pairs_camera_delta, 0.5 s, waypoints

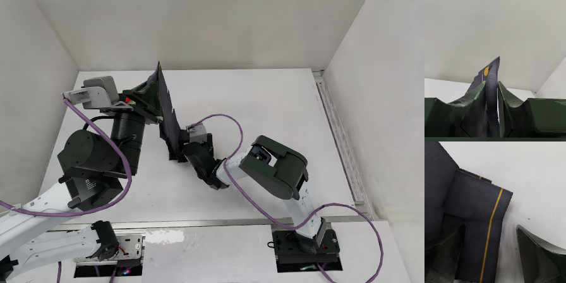R -71 15 951, -27 -59 76, 96 -23 17, 66. L -135 -122 524, 10 -97 23, 93 0 -38, 12. Camera 856, 1 -50 -87

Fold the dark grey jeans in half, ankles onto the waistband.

R: position x=+3 y=+4 z=+4 rotation rx=-0.7 ry=+1.0 rz=-1.0 grip=-66 | L: position x=+0 y=+0 z=+0 rotation rx=+0.1 ry=+0.1 rz=+0.0 grip=-12
